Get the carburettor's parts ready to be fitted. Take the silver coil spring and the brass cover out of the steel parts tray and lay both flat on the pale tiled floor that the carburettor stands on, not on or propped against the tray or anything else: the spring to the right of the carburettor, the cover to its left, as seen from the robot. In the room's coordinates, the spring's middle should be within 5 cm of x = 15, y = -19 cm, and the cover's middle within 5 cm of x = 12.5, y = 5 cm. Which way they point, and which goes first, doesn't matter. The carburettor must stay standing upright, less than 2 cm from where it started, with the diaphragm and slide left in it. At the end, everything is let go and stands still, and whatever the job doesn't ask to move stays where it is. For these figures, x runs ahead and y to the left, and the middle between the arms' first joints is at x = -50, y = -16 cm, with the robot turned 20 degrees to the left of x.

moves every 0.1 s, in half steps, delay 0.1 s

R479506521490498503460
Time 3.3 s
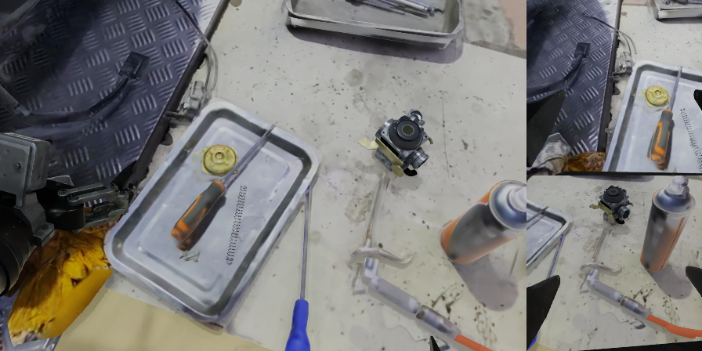C567 R554622257501560580600497501102e561543114 L453616306522555580596500474102e413567158

R459514542480494504460
R446504561481492506460
R448504560483494505460
R447508558482494508462e522570585
R447510558482494508474e627544624
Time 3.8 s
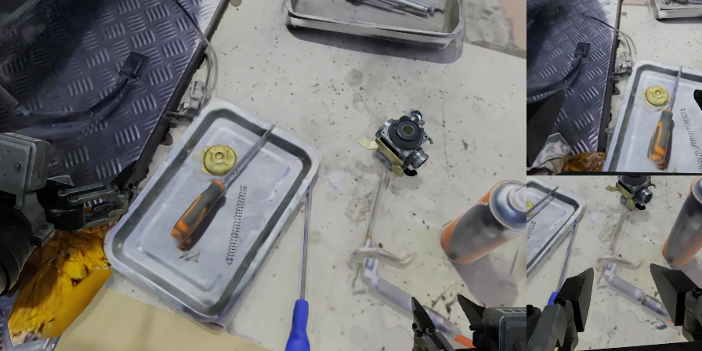C567 R544626267495573569600502505042e564555128 L453616306522555580596500474102e413567158

R451510559480492504488
R450516553477488501500e678498694
R450516555479488500500e622494690
R455514556481488500500
R450518553480490502500
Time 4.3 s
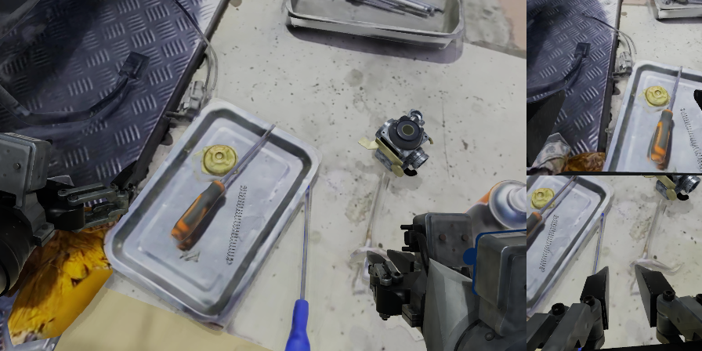C567 R531630280486584553599510510024e595560167 L453616306522555580596500474102e413567158

R454518554480492502500e527484653
R457522549480494502500e513480643
R456528547479494500500
R453530538482494502500
R453534531486504496500e462504587
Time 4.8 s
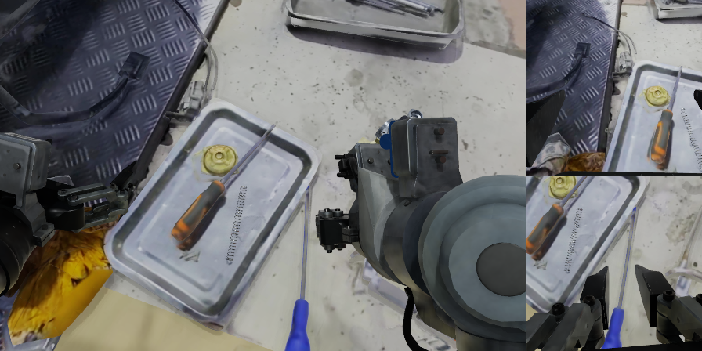C567 R517635291480592534598517513024e596558200 L453616306522555580596500474102e413567158

R455542523490514488500e443516572
R440542517493516490500
R444546509493516490500
R447550506493518490500e428516552
R450548501493516490500e438504555
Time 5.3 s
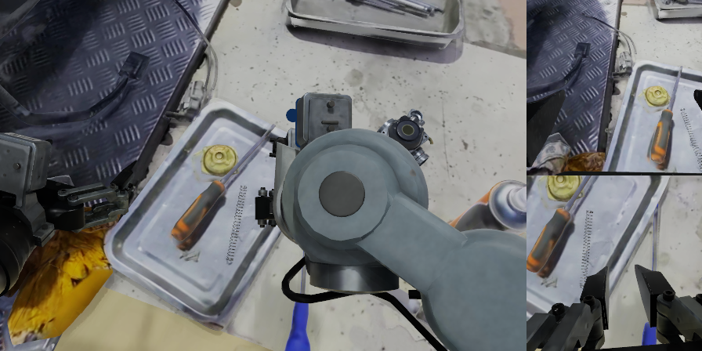C567 R504645295490595529599510500024e581563216 L453616306522555580596500474102e413567158

R474532504497508490500
R478526503498508492500
R480526502498508492500
R473524500497506497500e469492535
R483522499497506497500e482486535
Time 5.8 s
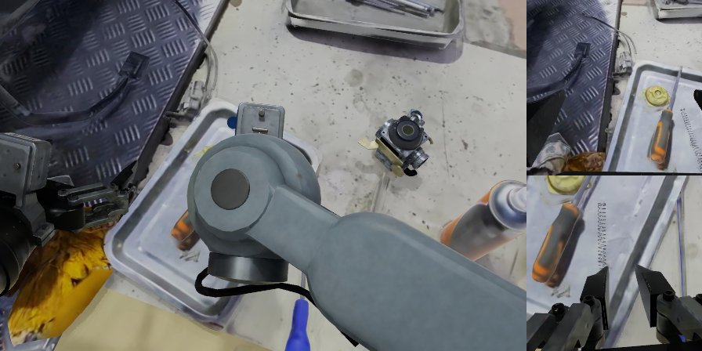C567 R495652296498597526599504491024e569565224 L453616306522555580596500474102e413567158

R492514507498506494500
R485512500
R489512499499504498500
R492512500499504496500e487492519
R489512499e486490521
